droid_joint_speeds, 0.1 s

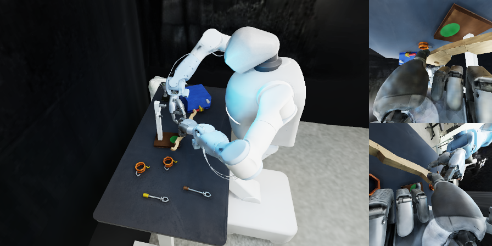R joints 117 -15 -59 77 5 31 -11, 405 -23 127, -70 56 -45, -46 13 88, 34, tips -54 -72 198, -51 -113 199, -27 -76 98, -7 -80 92, 11 -87 83. L joints 72 -57 -14 115 -125 -19 -29, 394 41 116, 34 -44 -83, 84 -24 48, 49, tips -52 68 199, -53 129 200, -22 76 100, -3 78 94, 16 85 83. Camera 309 932 973, 7 -74 -67, -100 -10 0

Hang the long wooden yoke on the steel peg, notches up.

[0.00, 0.01, 0.01, 0.09, 0.00, -0.09, 0.00, 0.64, 0.000, 0.000, 0.000, 0.000, 0.000, 0.000, 0.000, 0.000, 0.000, 0.000, 0.000, 0.000, 0.000, 0.000, 0.000, 0.00, 0.00, 0.00, 0.00, 0.00, 0.00, 0.00, 0.98, 0.000, 0.000, 0.000, 0.000, 0.000, 0.000, 0.000, 0.000, 0.000, 0.000, 0.000, 0.000, 0.000, 0.000, 0.000]
